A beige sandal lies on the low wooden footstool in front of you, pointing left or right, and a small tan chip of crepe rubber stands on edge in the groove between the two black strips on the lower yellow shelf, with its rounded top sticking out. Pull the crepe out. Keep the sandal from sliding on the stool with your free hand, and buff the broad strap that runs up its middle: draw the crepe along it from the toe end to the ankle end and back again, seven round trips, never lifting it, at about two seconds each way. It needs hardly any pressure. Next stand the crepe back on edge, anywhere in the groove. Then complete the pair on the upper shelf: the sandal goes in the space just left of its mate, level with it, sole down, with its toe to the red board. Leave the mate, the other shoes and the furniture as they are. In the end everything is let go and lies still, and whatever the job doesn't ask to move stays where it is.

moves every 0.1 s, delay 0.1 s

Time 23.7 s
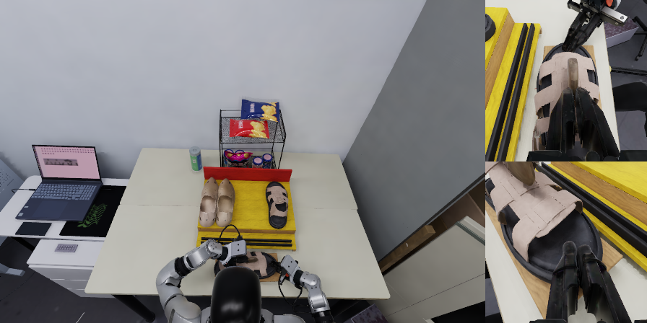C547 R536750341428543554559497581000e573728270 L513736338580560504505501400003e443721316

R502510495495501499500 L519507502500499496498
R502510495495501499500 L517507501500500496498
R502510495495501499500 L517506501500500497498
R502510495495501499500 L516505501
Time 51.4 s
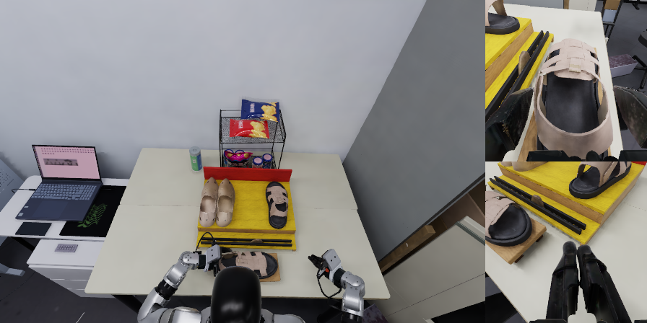C547 R572734341445547569579501561000e580716267 L498740338593535513515496401083e431729293

L500500500500500500460
L500501499499500500460
L500501500499500500460
L500501500500500500460
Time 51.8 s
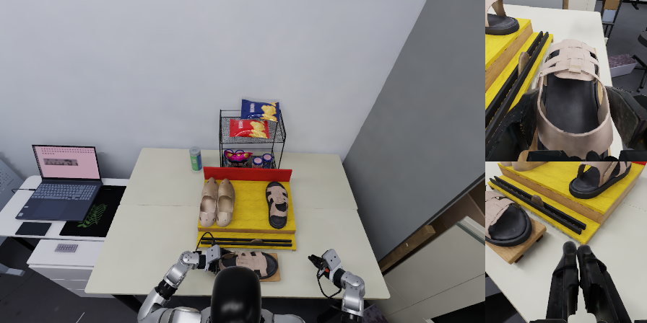C547 R572734341445547569579501561000e580716267 L498740337593535513515496401064e431729293

L499501500500500500460
L500487502501497496490
L500473504502495492490
L500460506503493489490
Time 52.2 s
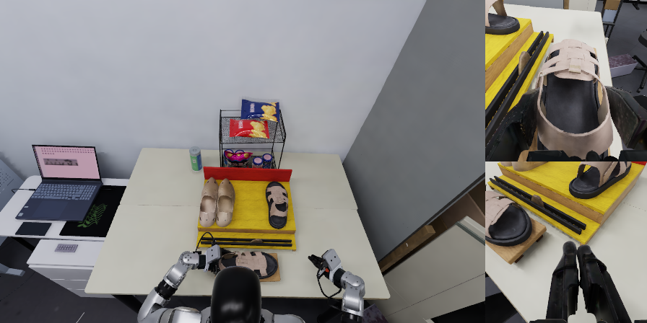C547 R572734341445547569579501561000e580716267 L498739338593535515517496402063e431729293

L502452505504494486490
L501467503503496490490
L501481501503499494490
L501491500502500498490
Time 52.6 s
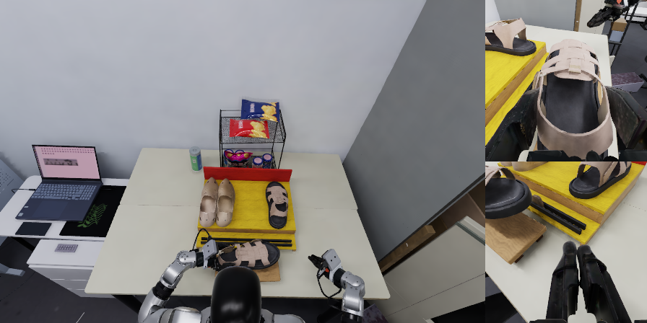C547 R572734341445547569579501561000e580716267 L498729340594524523525495403063e431729293

L501492500
L501493499
L501493500502501498490
L501494500
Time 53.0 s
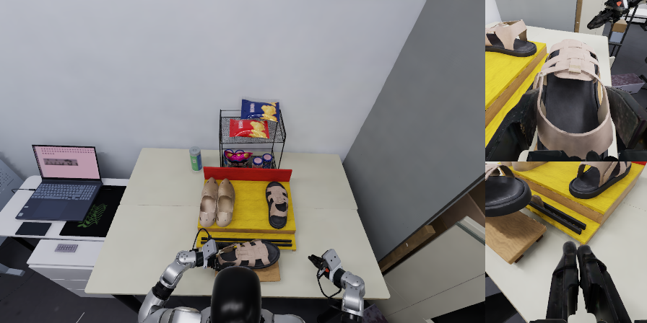C547 R572734341445547569579501561000e580716267 L498728340594524523525495403063e431729293

L501496500
L500498500
hold
hold
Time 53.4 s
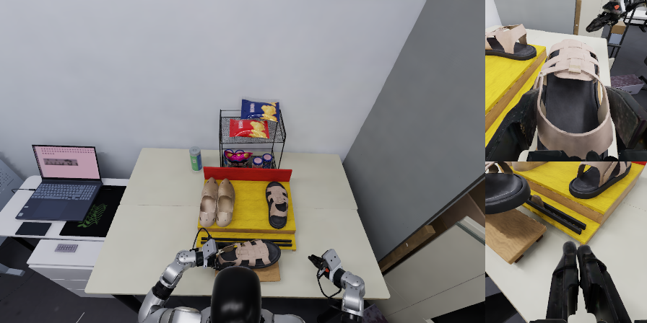C547 R572734341445547569579501561000e580716267 L498727340595523523524496403063e432729293

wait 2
L501484504502494497490
L502468507503488494490
L504462513504481492490
L506468516503478492490
L507482522503475493490
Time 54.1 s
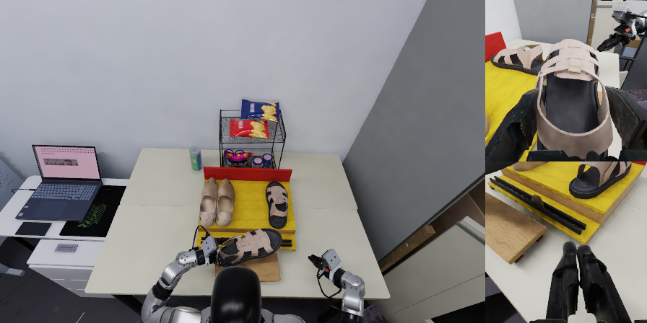C547 R572734341445547569579501561000e580716267 L499717343592515535536498407063e433730295

L507493525503474495490
L509503529502473497490
L511507531501473499490
L512508537500472501490e534507521
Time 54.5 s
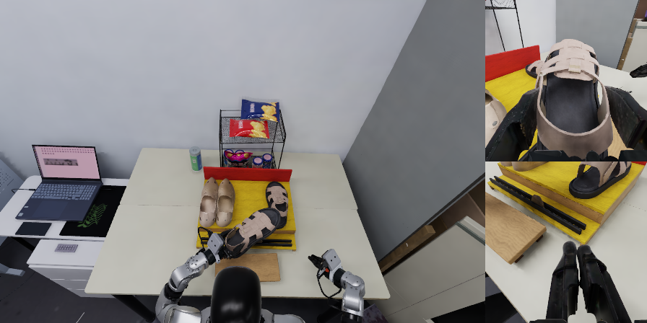C547 R572734341445547569579501561000e580716267 L503711352576504565565496424063e443736300

L513508539498472503490e538502525
L516508544496473503490
L517507546494473503490
L518508549492473505490
